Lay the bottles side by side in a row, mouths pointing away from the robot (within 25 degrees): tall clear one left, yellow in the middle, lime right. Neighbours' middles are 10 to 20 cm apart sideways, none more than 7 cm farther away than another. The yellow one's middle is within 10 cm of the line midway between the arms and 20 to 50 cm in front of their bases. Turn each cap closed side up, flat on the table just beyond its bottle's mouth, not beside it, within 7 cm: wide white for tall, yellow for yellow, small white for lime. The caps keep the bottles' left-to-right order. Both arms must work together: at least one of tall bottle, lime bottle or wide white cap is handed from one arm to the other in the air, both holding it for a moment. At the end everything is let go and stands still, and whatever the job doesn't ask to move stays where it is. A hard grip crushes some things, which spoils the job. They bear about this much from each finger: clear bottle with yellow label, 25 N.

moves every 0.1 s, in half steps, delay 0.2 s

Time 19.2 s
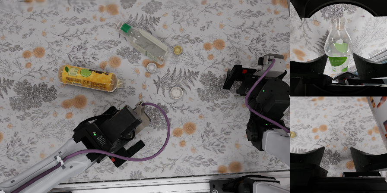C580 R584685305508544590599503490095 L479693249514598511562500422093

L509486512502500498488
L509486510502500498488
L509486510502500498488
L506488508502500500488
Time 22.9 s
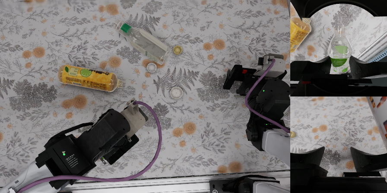C580 R584685305508544590599503490095 L485674252532590529567500426056

L616536548466382506500
L602548541465382510500
L583558530467390514500
L534570508471420523500
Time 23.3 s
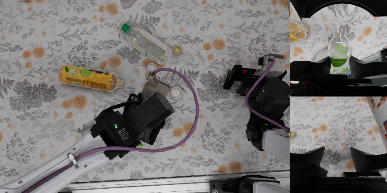C580 R584685305508544590599503490095 L510676264520593530594490468056

L500578490475446527500
L475570479479470527500
L473558481485482525500
L479538485489490519500
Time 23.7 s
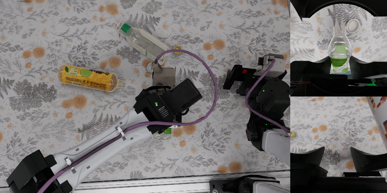C580 R584685305508544590599503490095 L517685267508597524600492501056

L483526489491494518500
L483520489493496516500
L483520489493498516500
L481524487491498516500
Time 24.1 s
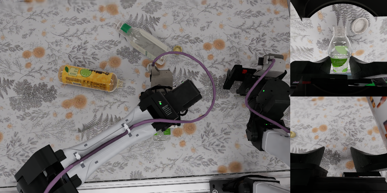C580 R584685305508544590599503490095 L517687267505597523600494504056

L481524487491498516500
L481522487493498514500
L483514487493498512500
L488504491498500508500
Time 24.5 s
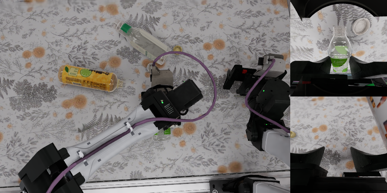C580 R584685305508544590599503490095 L516690266501598521600498505056

L494500496
hold
hold
hold
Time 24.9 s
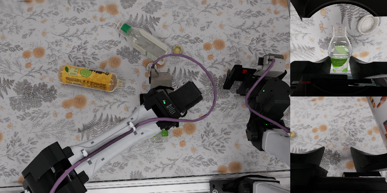C580 R584685305508544590599503490095 L514690265498598520600501505056

hold
L502500502500500498539
L502500502500500498539
L502500502500500498526
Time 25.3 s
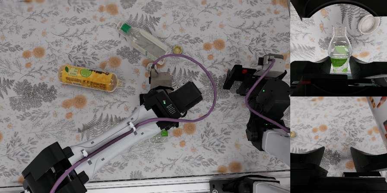C580 R584685305508544590599503490095 L514690265498598520600502505062

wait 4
L502476502502500494500
L502452502507500488500
L502408502511500479500
L502366504517502471500
L473356523519532471500
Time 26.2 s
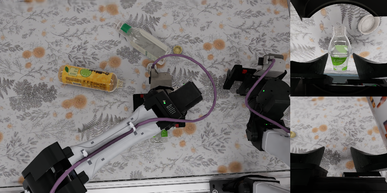C580 R584685305508544590599503490095 L514690265498598520600501505094

L440370541521560479500
L407426555516588497500
L394472569516604509500
L397496567515618513500
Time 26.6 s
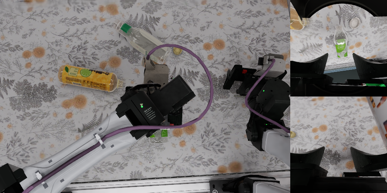C580 R584685305508544590599503490095 L509670268511595528599491490094

L403498561515626513500
L409486564518630509500
L410476570522632507500
L410476570522632505500
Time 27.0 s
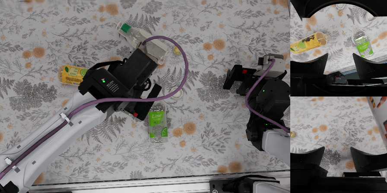C580 R584685305508544590599503490095 L487673280514597522579502439094

L409480568522632507500
L415484560520626507500
L419486550518620509500
L436486537514604507500
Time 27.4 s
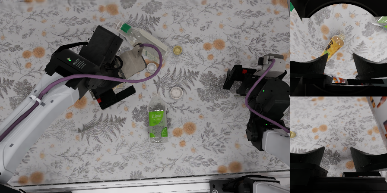C580 R584685305508544590599503490095 L473672291519596519540510409094

L449488525510590504500
L476488509506562500500
L494486500502542496500
L508486494500524494500
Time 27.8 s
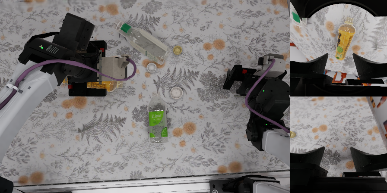C580 R584685305508544590599503490095 L459672300520597516493518402094

L510488491498516492500
L510488493498510492500
L510486493498508492500
L506486494500504492500
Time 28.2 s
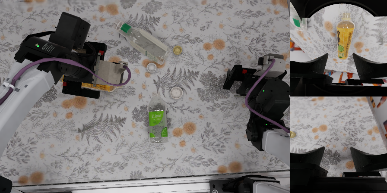C580 R584685305508544590599503490095 L460672300521597514484518403094

L504486496500502494500
L502486500
L498486502
L498486504
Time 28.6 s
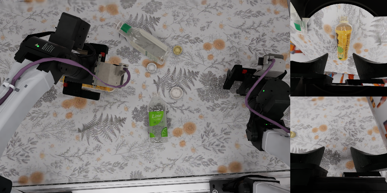C580 R584685305508544590599503490095 L461672298524596512482516403094

L498488504
L498492502
hold
hold
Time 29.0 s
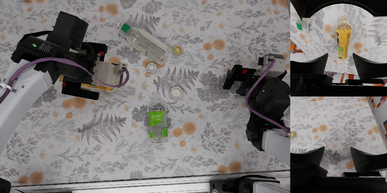C580 R584685305508544590599503490095 L461671299525596513482518403094

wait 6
L498526498494500502500
L496548496488500503500
L494580496482500505500
L496610494474500507500
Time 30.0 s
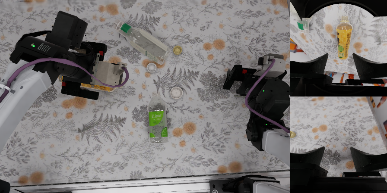C580 R584685305508544590599503490095 L460670299525596514482518403094

L498622492470500509500
L500616492472502507500
L504588496480502503500
L506566502486502501500
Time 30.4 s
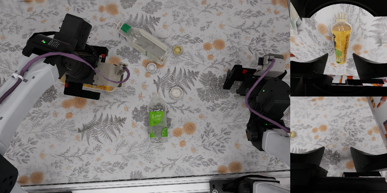C580 R584685305508544590599503490095 L459683298521598502483505402094

L508548504492502500494
L508538506494502500494
L508532504496502500488
L508532504496502500488
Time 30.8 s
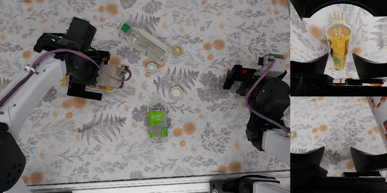C580 R584685305508544590599503490095 L459687297520598498483501401090

L506532504496502500488
L506532504496502500488
L506528504496502500488
L506516504498502498488
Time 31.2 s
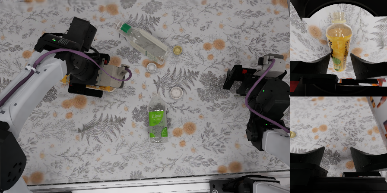C580 R584685305508544590599503490095 L459689297519598497483500401071

L504504504500502498488
L504498502500502498488
L502500500500500500488
L500500500500500500494
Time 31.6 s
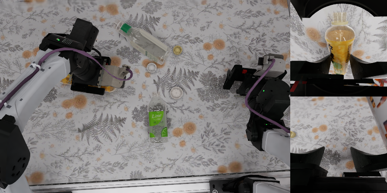C580 R584685305508544590599503490095 L459691298520598496482499402063

L500500498500500500494
L500482498504500500494
L500462498508500498504
L500414500520500495500
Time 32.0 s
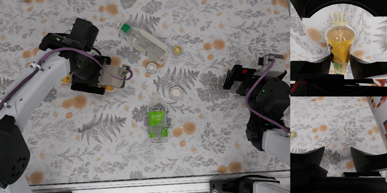C580 R584685305508544590599503490095 L460691298520598496482500402062

L500368500534500492500
L498374500532500492500
L496410494522500495500
L495466490508498500500
L493500486
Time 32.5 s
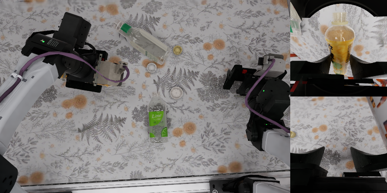C580 R584685305508544590599503490095 L460674300526596511483516403062

L493502486
L493502486
L493500488
L494494492
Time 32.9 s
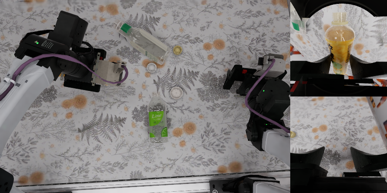C580 R584685305508544590599503490095 L460675299525596510483515403062

L496490496
L496488498
L498486500
L500488500
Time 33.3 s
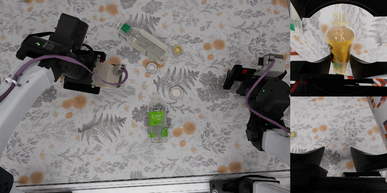C580 R584685305508544590599503490095 L459676298524597509482514402062

L502494500
hold
hold
hold
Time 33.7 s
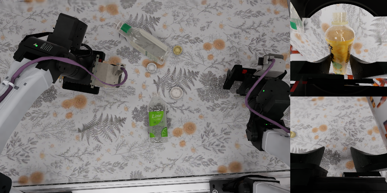C580 R584685305508544590599503490095 L459674298524596511483515403062

hold
R500480500 L506494492498488498500
R500458500 L511490485498476498500
R498418502 L521492471496452494500
R496382510 L530498461495434490500
R461382526498486498500 L538506452493410488500
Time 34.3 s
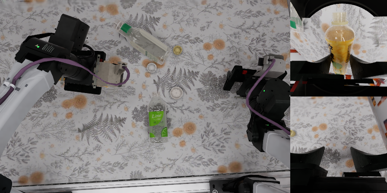C580 R584682304508545589599503490095 L461674296523597511492513401062

R424406532488472493500 L546510454493392484500
R382462538476456491500 L552512453495380482500
R364500541473448487500 L554512457495372482500
R354526547471442485500 L554510459497368480500
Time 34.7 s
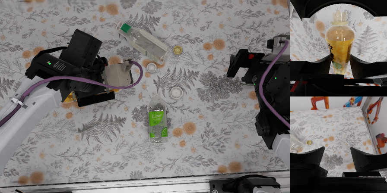C580 R575660312499540592600501500095 L467675285521597515535507407062

R351530551473440483500 L556510461497364480500
R349514555479438483500 L554512459497364480500
R347502559483436485500 L554512461497366482500
R347502557483436485500 L548526468497378488500
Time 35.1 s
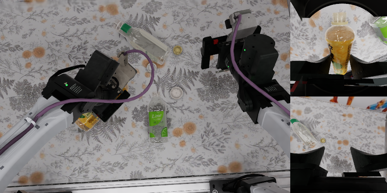C580 R551664322477553582596496529095 L475678274515597521582500443062

R347510553481434485500 L541538474496390492500
R358518541479438485500 L525552489494420500500
R368522532479440485500 L512566501492448508500
R399534515481450487500 L504570510491470512500
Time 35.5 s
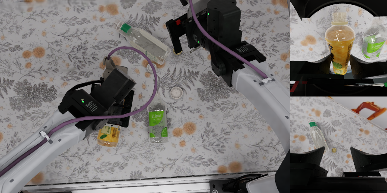C580 R526662335457558569582493557095 L482680267507597524599494491062

R422544504483460489500 L502566510491484514500
R456544490484472491500 L503542512496490510500
R477534485486482493500 L505526516500494506500
R489520485490488496500 L507516516
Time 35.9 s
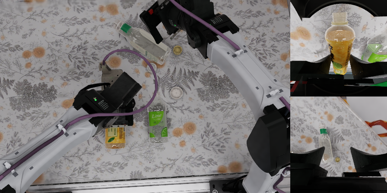C580 R514664340448563558570493571095 L482687266500598519600499503062

R488510491494490498500 L507514516
R488508493496492500500 L507514516
R488510493496492500500 L507514516
R490512494496494500500 L505512514
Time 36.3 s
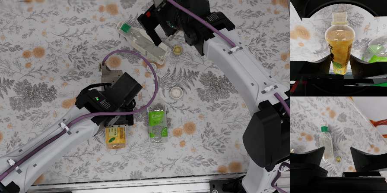C580 R513666339448566554568494573095 L482688266499598518600500505062

R492510496 L504508510
R494504498 L504502508
L504500504
R500496502 L502500502
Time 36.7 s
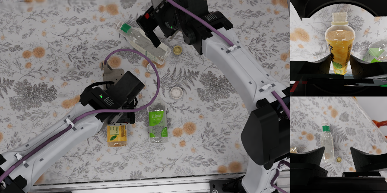C580 R512668338446567551566495575095 L482690268497598519600502505062

hold
hold
hold
R481502489502498500500 L500500498500502500533
R461504478502494500500 L500502498500502500533
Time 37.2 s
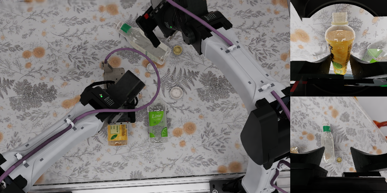C580 R511667338446567551565495576095 L482690268498598519600501505062

R440506467500490500500 L500478500504500494522
R432508461502490500500 L500456500511500489500
R457508476 L498418500519500481500
R484508491 L498380500527500471500
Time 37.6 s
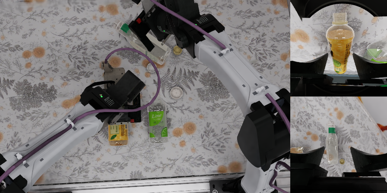C580 R503668333443567547560495580095 L483689268498598520600501505094

R506510504500506500500 L461368510525492471500
R514510509500508500500 L423380518519484475500
R514510509500508500500 L372432528502474490494
R514510509500508500500 L341476524486468503494
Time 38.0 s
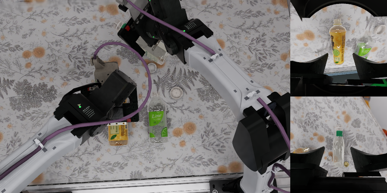C580 R498667330441567545557495582095 L482672271510593534599487507094

R516510509500508500500 L331504516474470509488
R514508507500508500500 L335508510470472509488
R512502509500506500500 L343502516472472507488
R508498506 L351496523474474505488
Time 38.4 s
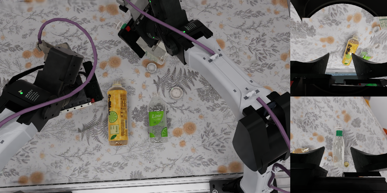C580 R499669331442567546558496581095 L454667281500594534594489532079

R502494504 L363498521474476505488
R500494502 L371498514474478503488
R498496500 L396498505476484501489
R498496500 L416498496478488499493
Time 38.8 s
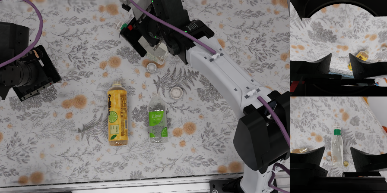C580 R500669331443567547560496580095 L429666291489596526586496551062

R498496500 L455498486484496497500
R498496500 L481498479486502495500
R498496500 L497498474488504495500
R498496500 L499498476490504496500
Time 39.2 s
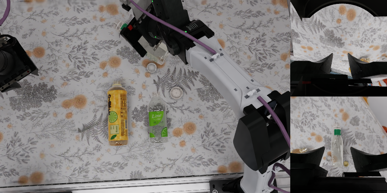C580 R500669331443567547560496580095 L419667293486597520582500557056

R498496500 L499498480492502496500
R498496500 L499498480492502496500
R498496500 L501498482492502496500
R498496500 L501496488494502496500
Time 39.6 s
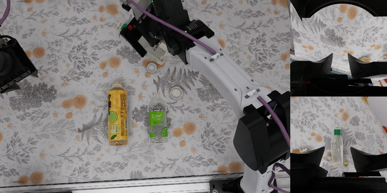C580 R500669331443567547560496580095 L419667292486597518582501557056

R498496500 L502496494
R498496500
R498496500
hold
